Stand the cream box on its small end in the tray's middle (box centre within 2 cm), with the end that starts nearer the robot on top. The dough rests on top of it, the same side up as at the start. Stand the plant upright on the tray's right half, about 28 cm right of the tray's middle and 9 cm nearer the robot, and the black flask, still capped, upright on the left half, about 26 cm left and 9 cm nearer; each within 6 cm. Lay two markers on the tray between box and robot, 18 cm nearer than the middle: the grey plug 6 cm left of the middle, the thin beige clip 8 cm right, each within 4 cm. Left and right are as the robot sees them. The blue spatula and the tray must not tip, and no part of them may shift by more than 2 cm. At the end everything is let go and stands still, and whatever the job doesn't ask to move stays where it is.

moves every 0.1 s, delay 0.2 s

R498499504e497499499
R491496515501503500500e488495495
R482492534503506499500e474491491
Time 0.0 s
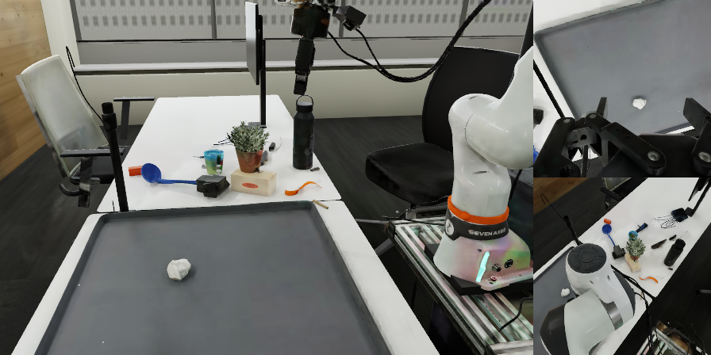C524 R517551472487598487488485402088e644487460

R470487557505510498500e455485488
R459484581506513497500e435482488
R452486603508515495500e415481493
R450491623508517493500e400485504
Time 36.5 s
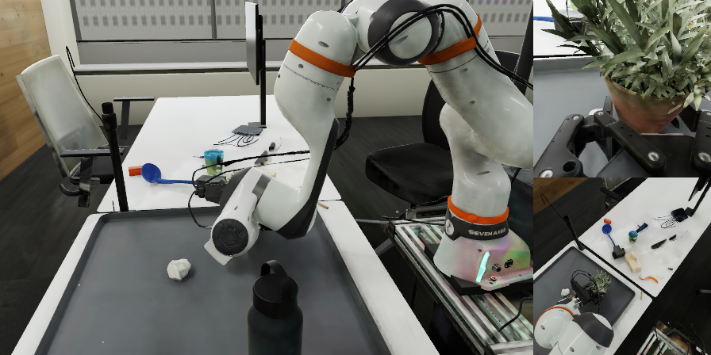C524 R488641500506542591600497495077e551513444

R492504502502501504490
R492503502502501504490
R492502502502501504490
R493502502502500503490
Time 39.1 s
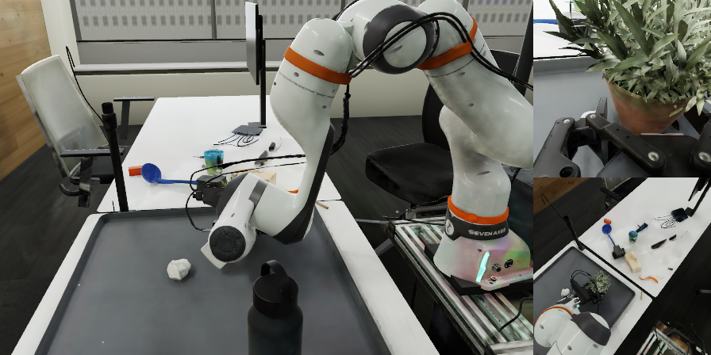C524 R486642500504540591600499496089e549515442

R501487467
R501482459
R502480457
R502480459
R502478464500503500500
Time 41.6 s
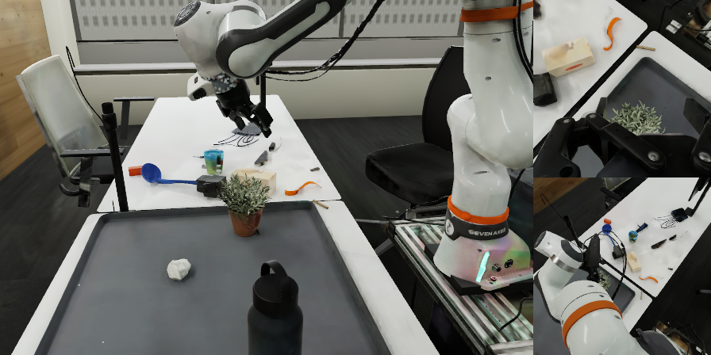C524 R495583510537585538571500430089e580488461

R501521530490522515500
R502526529491522515500
R503530529491523516500
R503532529493523516500
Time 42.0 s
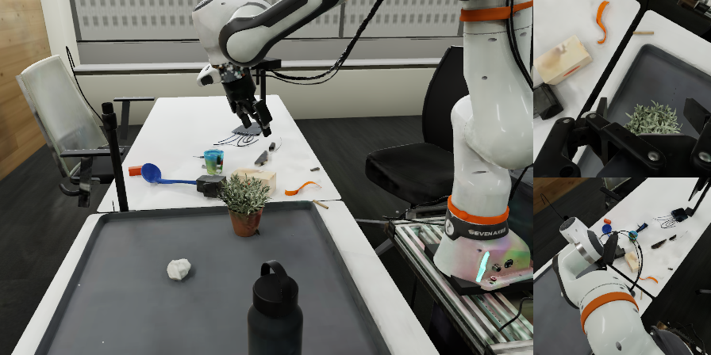C524 R496588522530594518554499416089e582488465

R503533530493524517500
R503533530495524517500
R503533530495524517500
R503533530496524517500
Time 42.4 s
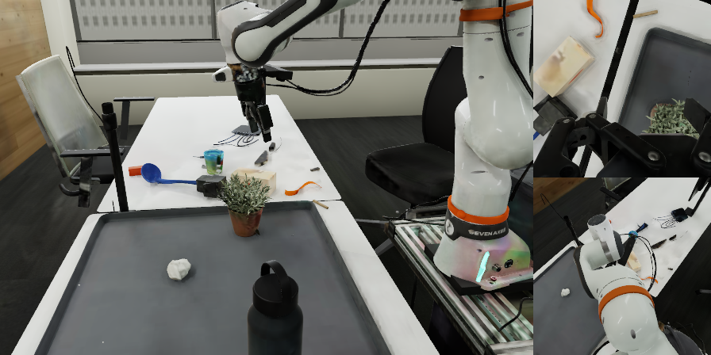C524 R498596531516599506535500406089e583488469

R503532530497524517500
R503533531498524517500
R503533532499524517500
R504534534500524517500
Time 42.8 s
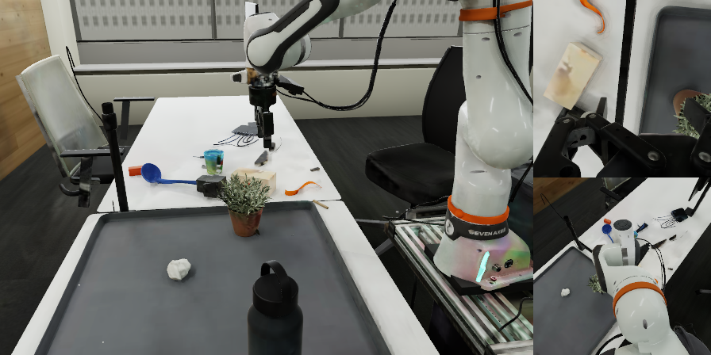C524 R499603541499600500514500401089e584488472

R504534535500524516500
R505534536501523516500
R505533535502521515500
R503526527503515511500
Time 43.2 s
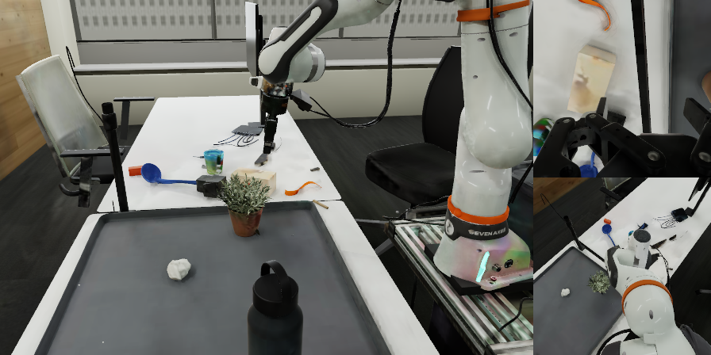C524 R500610549483599501493500400089e584489474

R502524523503513509500
R500521519503512508500
R500520518503511508500
R501519517503510506500
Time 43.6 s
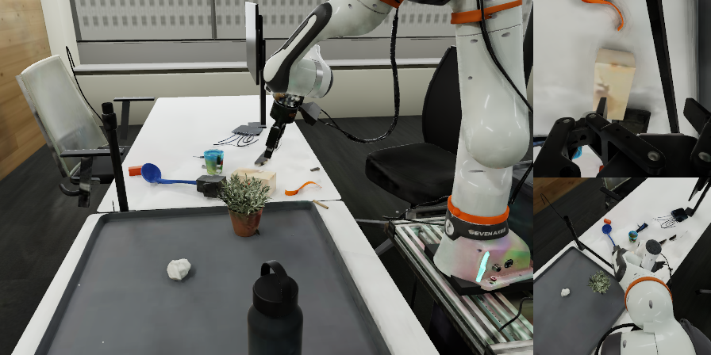C524 R502616557471595507476499403089e582490477

R501517514502507504500
R501515513502506503500
R500514512502506503500
R500513512502506504500
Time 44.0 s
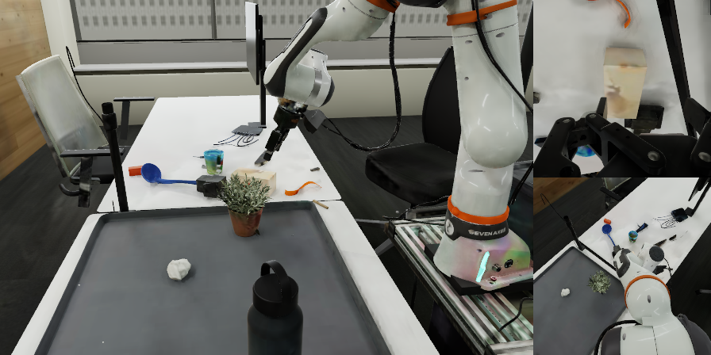C524 R503619560465593511468499405089e580492478

R500514512502506503500
R500515512502506503500
R500514511502504502500
R499512508502503501500
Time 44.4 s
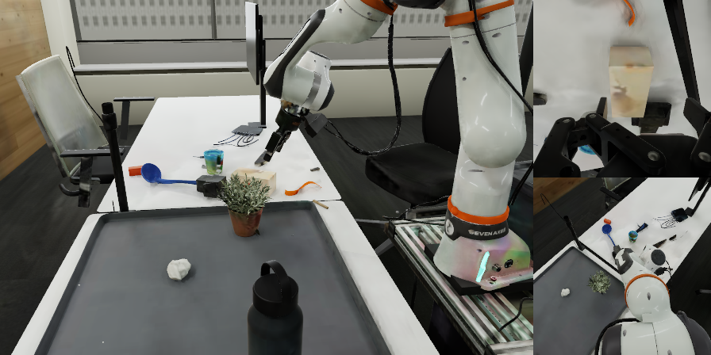C524 R503621563462591515462499407089e579493480

R498510507
R497508506
R497508505
R498508505
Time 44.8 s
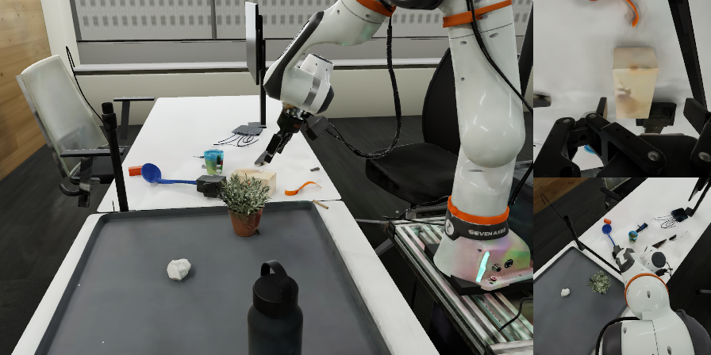C524 R504622564461591516461499408089e578493480

R498508505
R498506505
R498503504
R498500503
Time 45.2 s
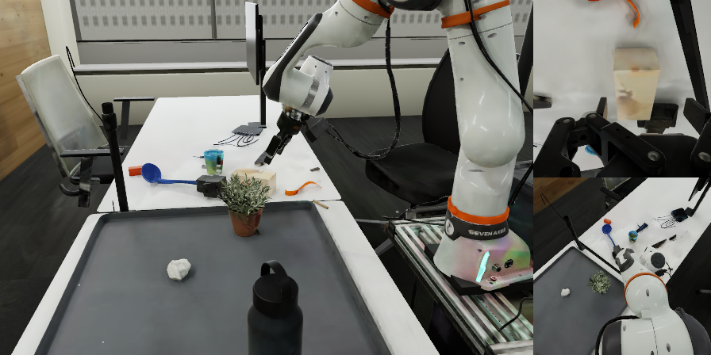C524 R504623564462591517460500408089e577494481

R499499501
R499498500
R500498499
R501499498
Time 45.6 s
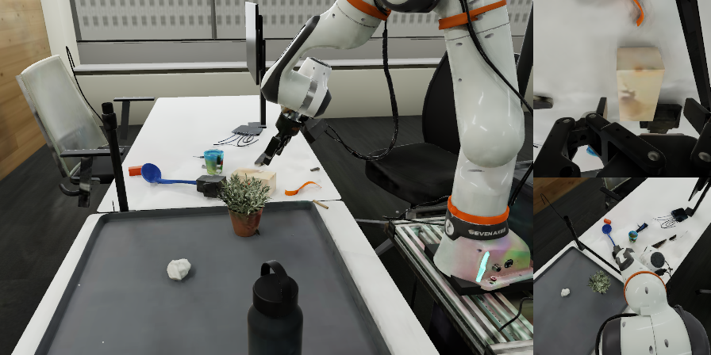C524 R503624565462591517460500408089e576495482

R501499498
R501499498
R501499498
R501499498
R501499498
R501499498
R501499498
R501499498
R501499498
R501499498
R501499498
R501499498
R499507500500498500500
R497514501500496500500
R494522503500496500500
R492528507
R488534511
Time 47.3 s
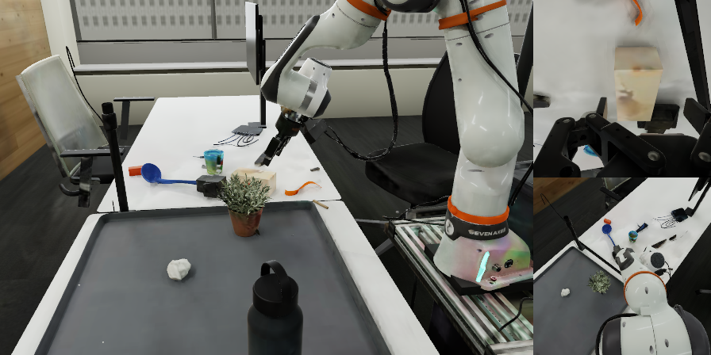C524 R503625564461590516462500407089e576495482

R484536514
R482536516
R483533516
R486526515
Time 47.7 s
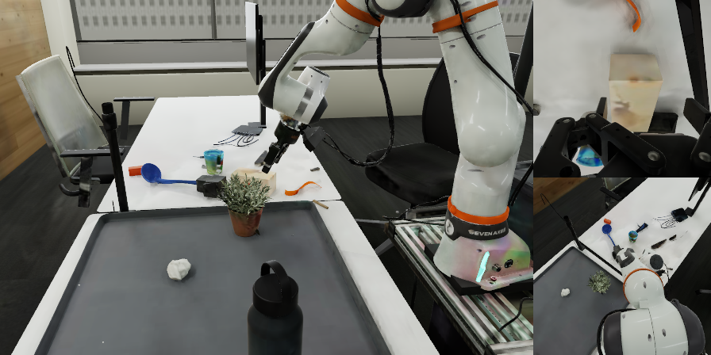C524 R501633564461591514464499407089e572499485

R488521515
R489518514
R490516513
R490516513
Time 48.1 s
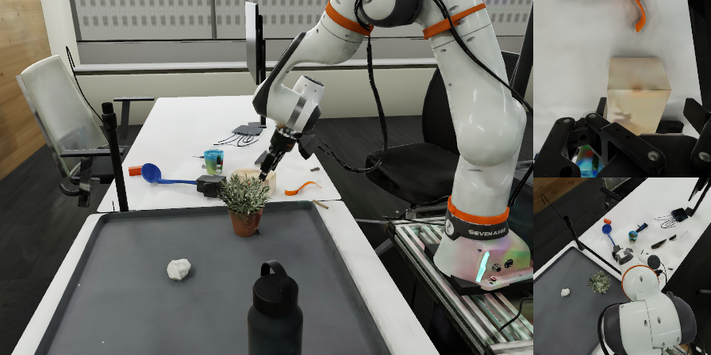C524 R498638565461591514464499407089e569503488

R491517512
R491517512
R492516512
R493513511
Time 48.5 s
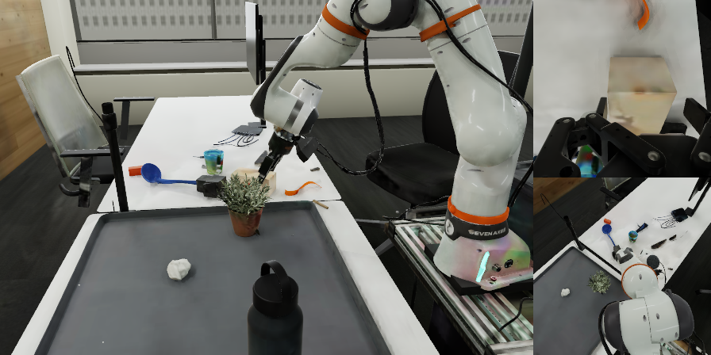C524 R497640566461591514464499407089e567504489

R494511511
R494509510
R495508510
R495507509
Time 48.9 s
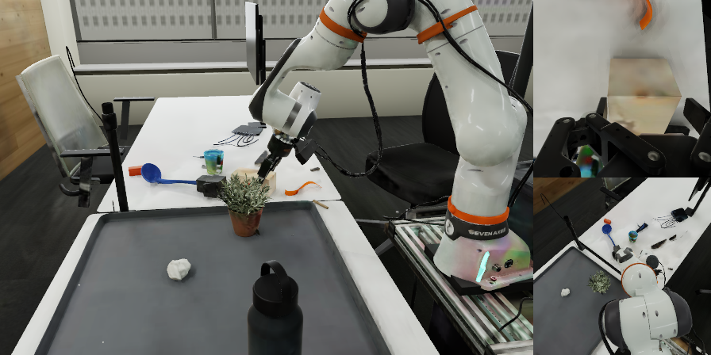C524 R497642566461591515464499407089e566506490

R496507509
R496507508
R497506506
R498504503
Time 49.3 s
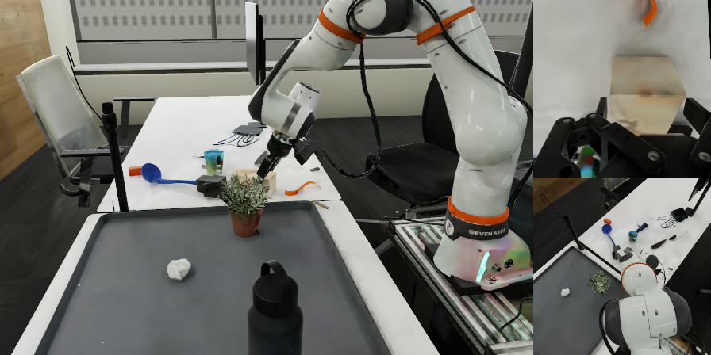C524 R496643568461591515463500407089e565507491

R499501501
hold
R500497499
R501497499
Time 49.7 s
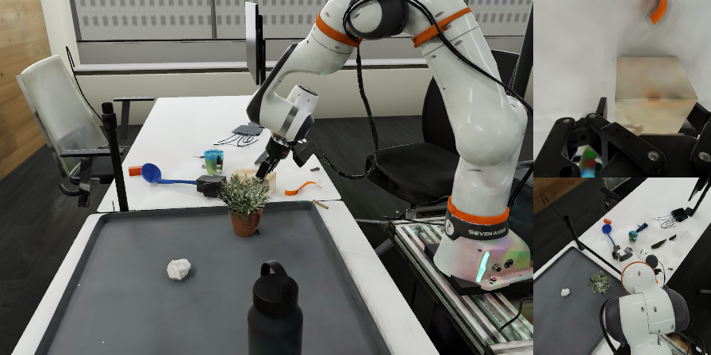C524 R495645569461591516463501407089e564508492

R501498499
R501498498
R501498498
R501498498
R501498498
R501498498
R501498498
R501498498
R501498498
R502499498
R502499498
R502500498
R501500498
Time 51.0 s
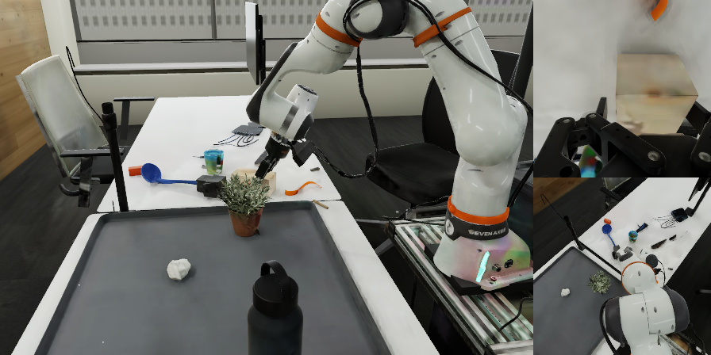C524 R495644569461591516463501407089e564508492

hold
hold
hold
hold
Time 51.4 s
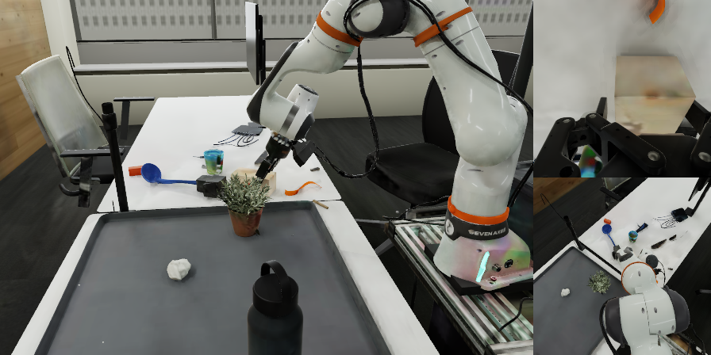C524 R495644568461591516463501407089e565508492

hold
R500500500499500500460
R500500500499500500460
R500500500499500500460
R500500500499500500460
R500501500499500500460
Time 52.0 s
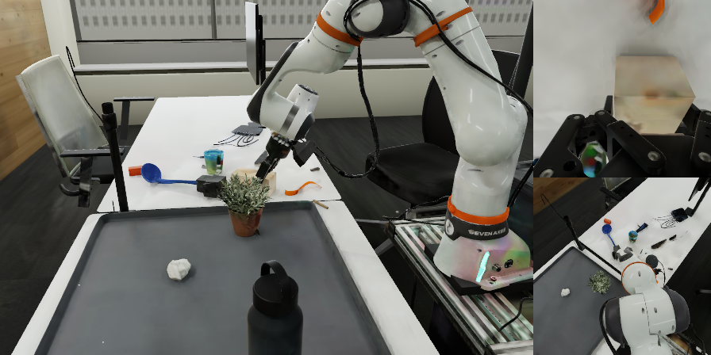C524 R495644568461591516463501407069e565508492

R500500501500500500460
R500500501500500500460
hold
hold
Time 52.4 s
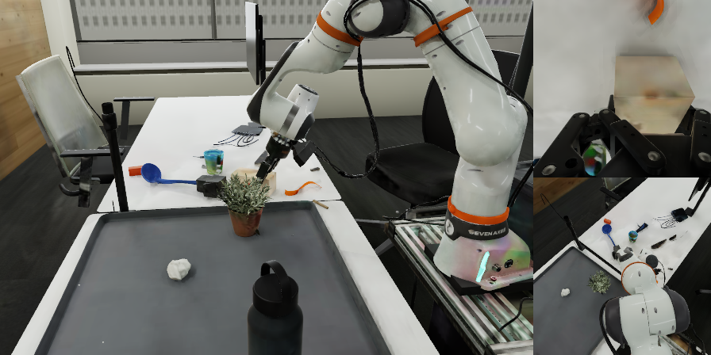C524 R495644568461591516463500407069e565507492

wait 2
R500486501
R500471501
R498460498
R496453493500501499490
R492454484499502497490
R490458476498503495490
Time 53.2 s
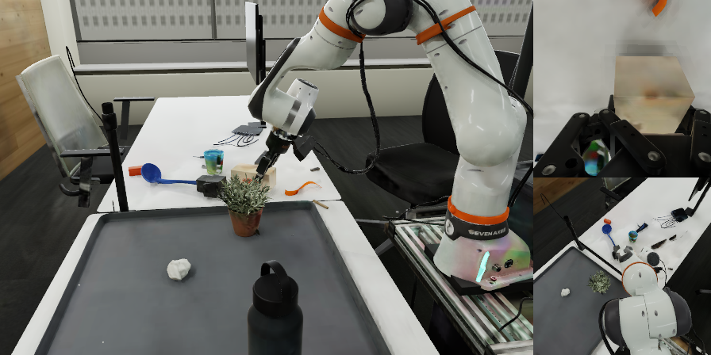C524 R495637570462591515464500407069e567505489

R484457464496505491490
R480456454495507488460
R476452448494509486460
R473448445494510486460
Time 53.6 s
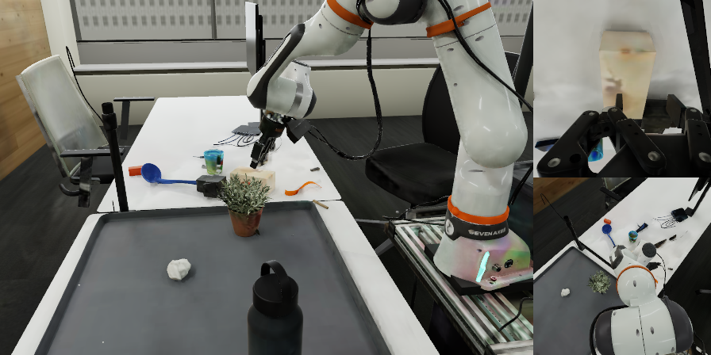C524 R490624562469594513461500408049e570498480

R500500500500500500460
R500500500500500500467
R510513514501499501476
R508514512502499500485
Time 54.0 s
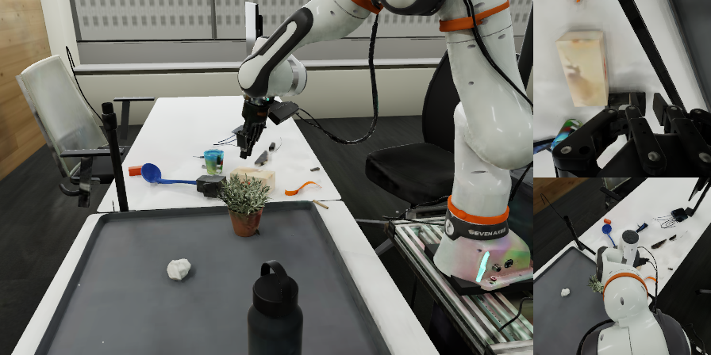C524 R484613550478597509457498410020e572494472

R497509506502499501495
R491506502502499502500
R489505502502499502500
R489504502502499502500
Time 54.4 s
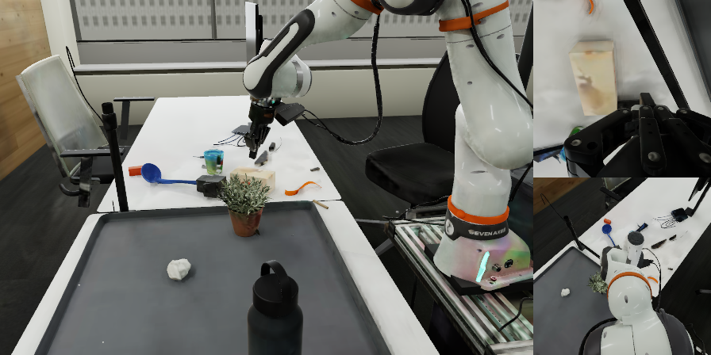C524 R489616553479597508456498410000e573494473

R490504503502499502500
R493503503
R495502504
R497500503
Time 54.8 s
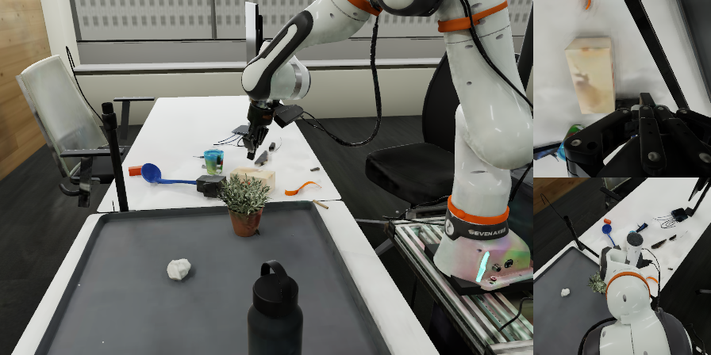C524 R487617552478597509457499410000e572495473

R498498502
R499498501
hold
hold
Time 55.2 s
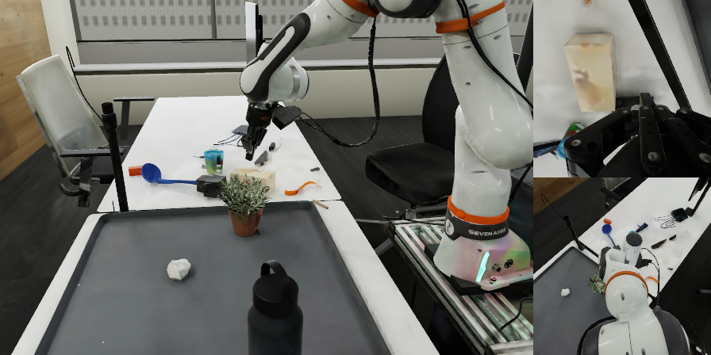C524 R486617553477597510457499410000e571495473

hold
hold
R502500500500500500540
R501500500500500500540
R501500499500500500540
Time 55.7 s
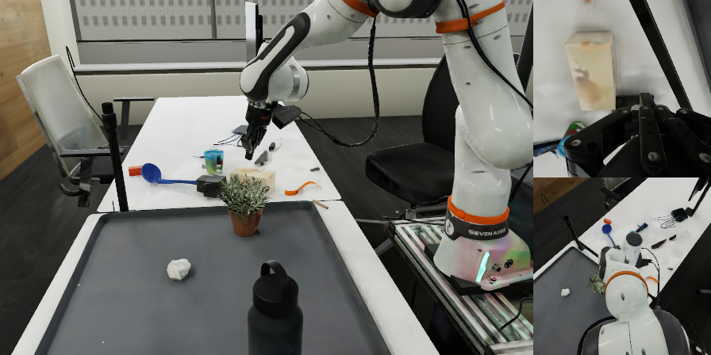C524 R486617553477597510457499410003e571495473

R501500499500500500540
R501500499500500500540
R501500499500500500540
R501500499500500500540
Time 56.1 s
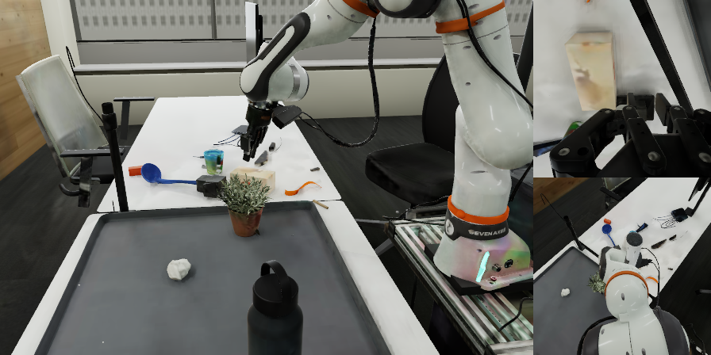C524 R486617554477597510457499410039e571495474

R501500499500500500540
R501500499500500500533
R501500499500500500524
R501500499500500500515
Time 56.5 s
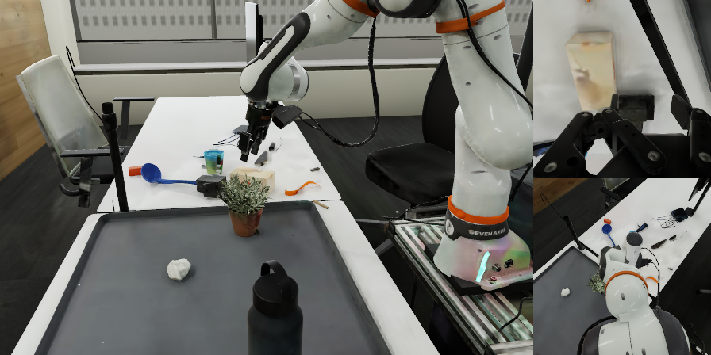C524 R486617554477597510457499410069e571495474

R501500499500500500507
hold
hold
hold
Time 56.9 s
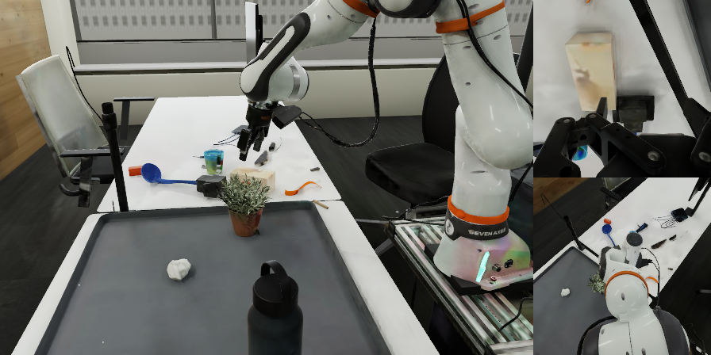C524 R487617553477597510457499410089e571495474

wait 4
R509505509501499502500
R518511520503499503500
R518511518502499503500
R523514523503499504500
R524516526503499505500
R522516525503499505500
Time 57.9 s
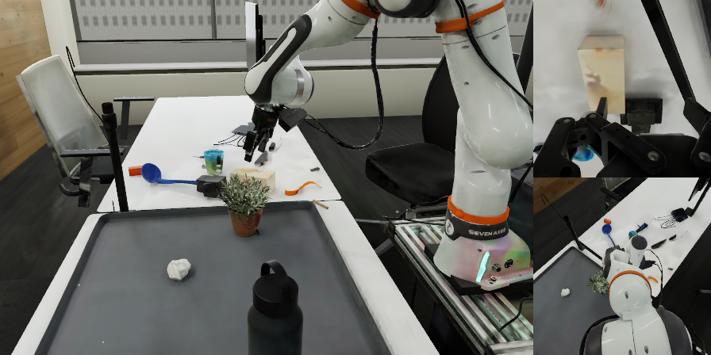C524 R492620558474596512457500410089e572496476

R520518525503499504500
R516518523503499503500
R505525518502499502500
R497531514
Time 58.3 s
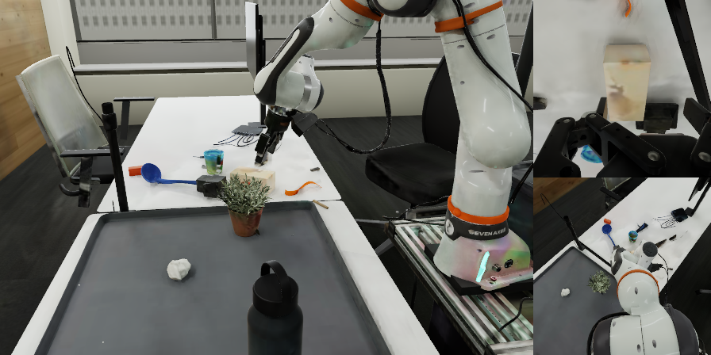C524 R498623565470594515458500409089e573496479

R489539511
R483541512
R481539513
R482535514
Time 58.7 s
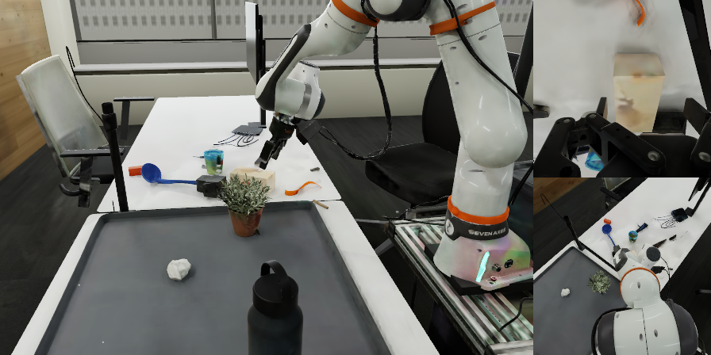C524 R500631566468594515459501409089e570500483

R485527514
R486522513
R488518512
R488516511
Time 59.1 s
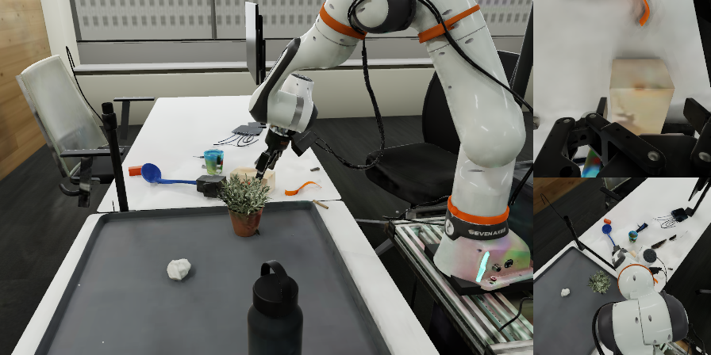C524 R497639568469594515459501409089e565504486

R489515510
R489515510
R490515510
R490516510
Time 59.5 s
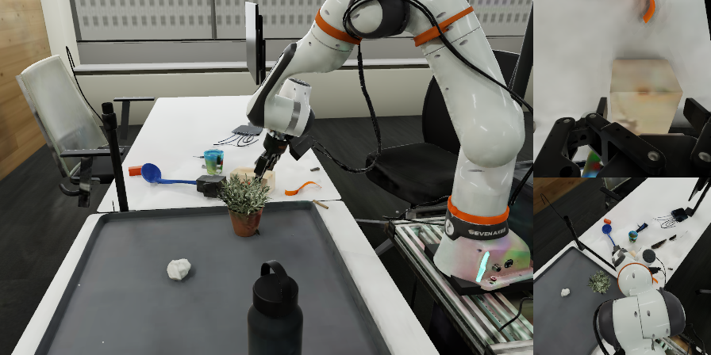C524 R496642569469594515459501409089e563507488

R491513509
R492510508
R493508508
R493506507
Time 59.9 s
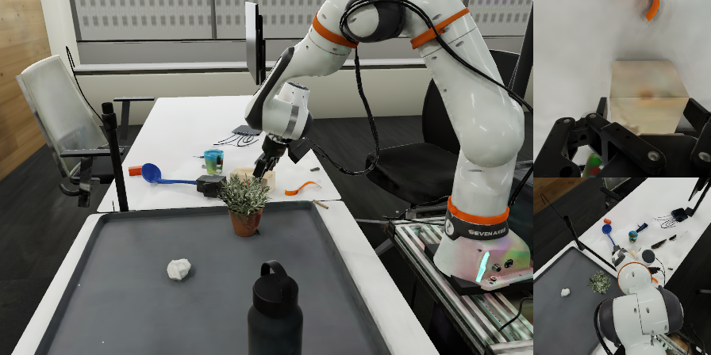C524 R495645569469594515459501409089e562509489

R493505507
R494505507
R495505506
R496505504
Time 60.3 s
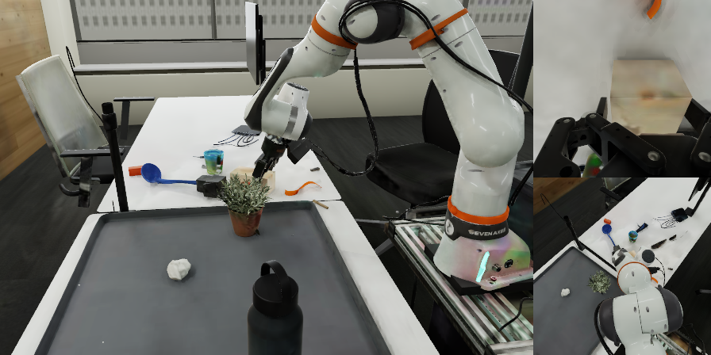C524 R495645570469594515459501409089e562510490

R498503502
hold
hold
R500498499
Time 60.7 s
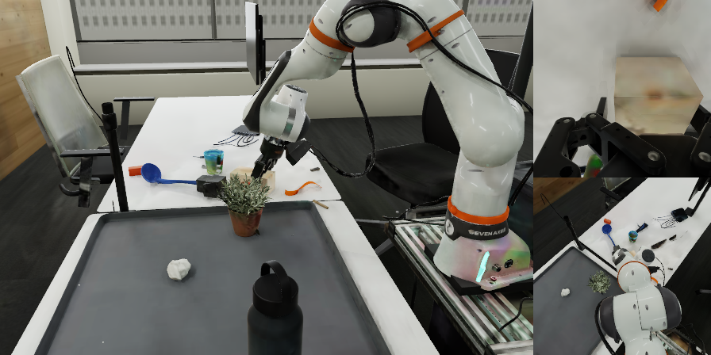C524 R493647571469594516459501409089e560511491

R501498499
R501498499
R501498499
R501498499
R501498499
R501498499
R501498499
R501498499
R501498499
R501498499
R501499499
R501499499
R502500499
R502500498
R502500498
R502500498500500500460
R501500499500500500460
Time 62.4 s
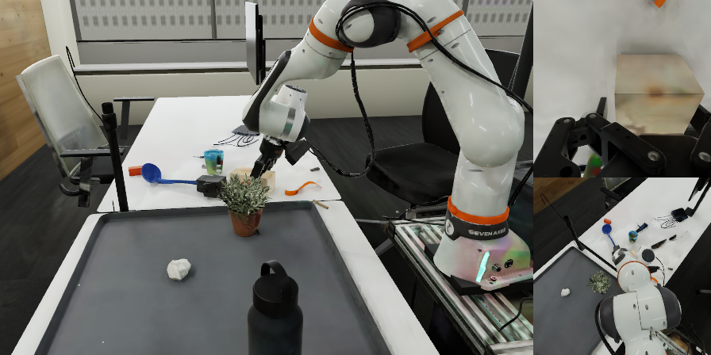C524 R493646571468594516459501409089e560511491

R501500499500500500460
R500500499500500500460
R500500500500500500460
R500500500500500500460
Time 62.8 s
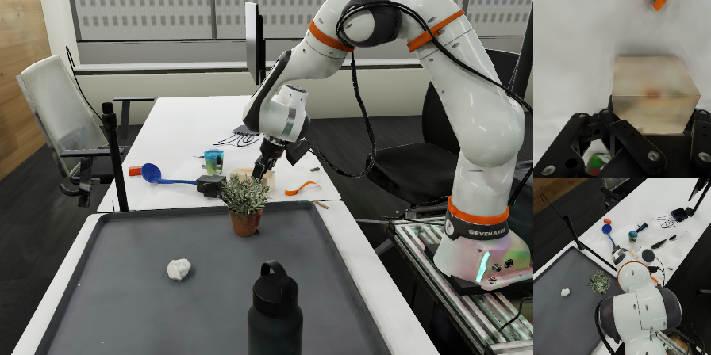C524 R493646571468594516459501409069e561511491

R500500500500500500460
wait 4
R500486500
R500471500
R498461497
R497454494499501499490
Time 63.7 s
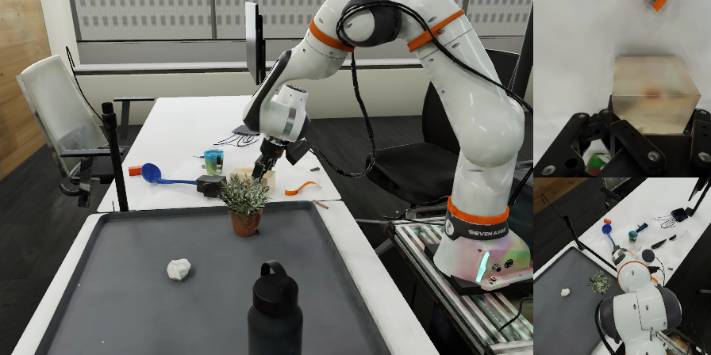C524 R494645571468593516459501409069e561510490

R493457484497502496490
R491462477496503494490
R484462464494506490490
R479461454493508487490
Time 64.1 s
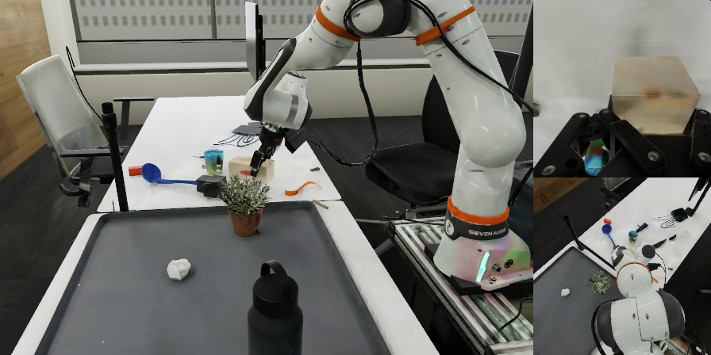C524 R492634569470594516459502409069e564505484

R474456447492509484490
R471452444491510483490
R470450447491510483490
R472449453492511483490
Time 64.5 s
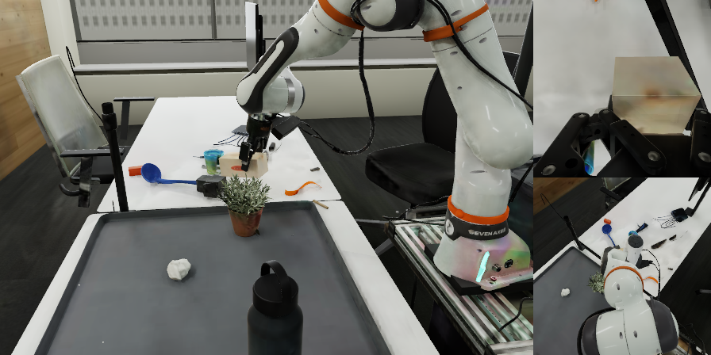C524 R484623553483598508454500411069e565500475

R477456461494511483490
R481463467495510484490
R483470472496509485490
R485476472496509485490
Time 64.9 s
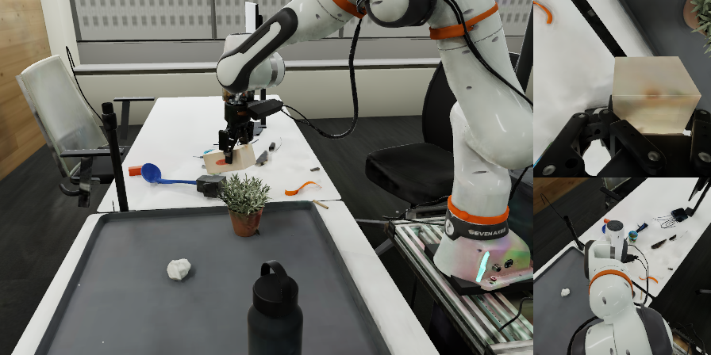C524 R476611535497600498447496415069e565499469

R485480471497509484490
R484484471497508484490
R483488468497508483490
R483491465496508483490
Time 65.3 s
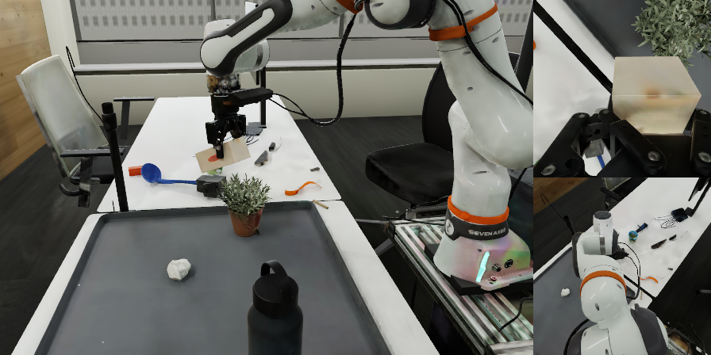C524 R473604523507599488442495419069e563500467

R484493464496509484490
R484496462495509484490
R485498460494510485490
R486499460494509485490
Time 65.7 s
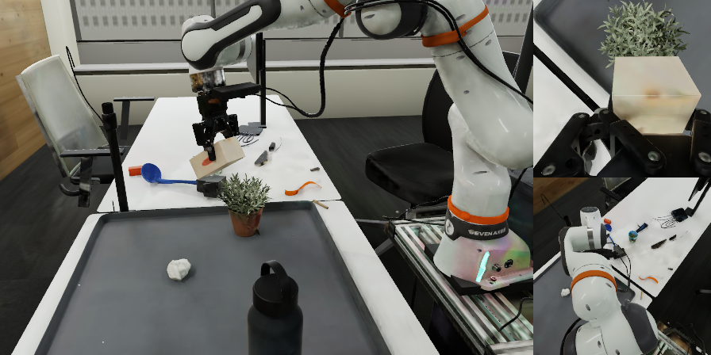C524 R471601510519596480437496423069e558504466

R488501460493509485490
R490501459493509485490
R491502460493510485490
R493503459492510486490
